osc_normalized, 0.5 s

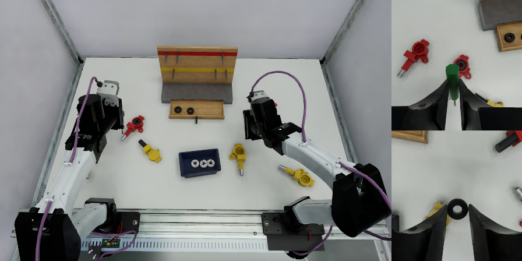R 310 -179 102, 69 13 -71, 18 -98 -1, 30. L 330 279 175, 88 -13 -47, -15 -99 -1, 15. Camera -174 16 938, 50 0 -87, 1 -100 0

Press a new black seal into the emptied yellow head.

[-0.221, -0.280, 0.010, 0.014, -0.003, 0.076, 1.00, 0.000, 0.000, 0.000, 0.000, 0.000, 0.000, 1.00]
